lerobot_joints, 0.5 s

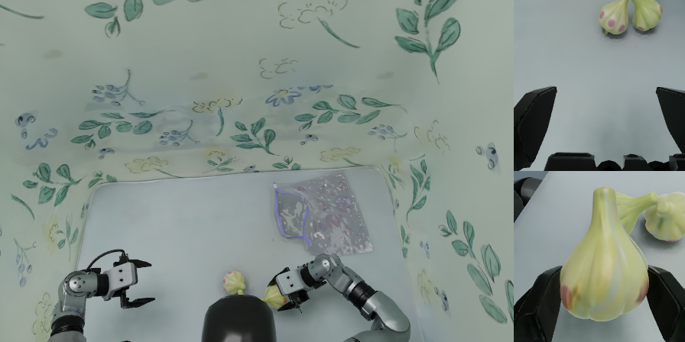R joints -43 -61 46 -7 26 -3 69, 179 -66 73, -30 73 -62, 94 35 -4, 58. L joints -67 108 -86 13 -68 -29 -77, 213 250 156, 15 -74 -66, -98 -18 -2, 78. Camera 17 -23 1070, 48 -1 -88, -4 -100 -2
{"right_j1.pos": -42.6, "right_j2.pos": -60.6, "right_j3.pos": 46.3, "right_j4.pos": -7.1, "right_j5.pos": 26.4, "right_j6.pos": -2.6, "right_j7.pos": 69.2, "right_grip.pos": 70, "left_j1.pos": -66.6, "left_j2.pos": 108.4, "left_j3.pos": -86.2, "left_j4.pos": 13.0, "left_j5.pos": -68.0, "left_j6.pos": -28.5, "left_j7.pos": -77.1, "left_grip.pos": 95}

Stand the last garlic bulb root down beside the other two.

{"right_j1.pos": -40.5, "right_j2.pos": -53.8, "right_j3.pos": 46.2, "right_j4.pos": 4.3, "right_j5.pos": 27.5, "right_j6.pos": -12.9, "right_j7.pos": 72.4, "right_grip.pos": 65, "left_j1.pos": -66.6, "left_j2.pos": 108.4, "left_j3.pos": -86.2, "left_j4.pos": 13.0, "left_j5.pos": -68.0, "left_j6.pos": -28.5, "left_j7.pos": -77.1, "left_grip.pos": 96}
